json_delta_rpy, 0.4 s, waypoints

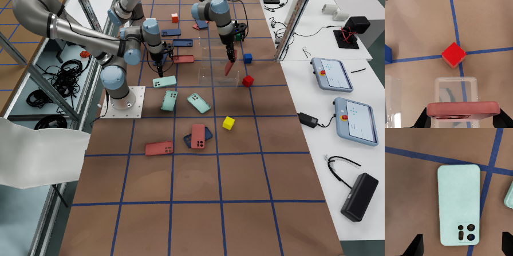R 223 -206 96, 0 0 -100, 21 -98 -1, 88. L 656 -219 213, 34 -4 -94, -10 -99 0, 73. Camera 431 -1136 1006, -1 50 -87, 100 -1 -1

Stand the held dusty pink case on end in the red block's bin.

{"right": {"position": {"x": 27.6, "y": 2.6, "z": -64.5}, "rotation": {"roll": 0.0, "pitch": -0.1, "yaw": 0.1}}, "left": {"position": {"x": 46.6, "y": -4.7, "z": -62.4}, "rotation": {"roll": 0.0, "pitch": 0.0, "yaw": -0.5}, "grip": 0.57}}
